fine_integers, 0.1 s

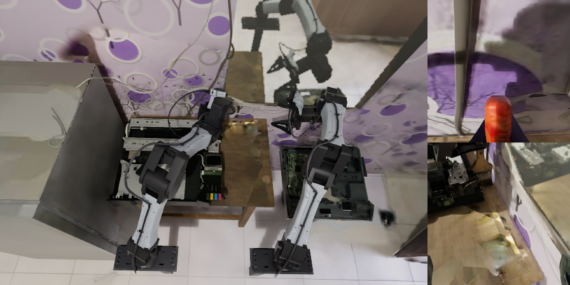R 510 -236 160, 29 86 -42, 94 -33 -2, 98. L 568 30 138, 89 11 -43, 1 -97 -23, 10. Camera -88 22 994, 49 -1 -87, 2 -100 2
51038,-23592,15970,-18180,-12755,-11425,9763,56765,2950,13801,-24972,1654,-15449,1008

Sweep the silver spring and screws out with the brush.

51041,-23596,15964,-18193,-12735,-11415,9820,56800,925,13812,-25421,1867,-15658,0
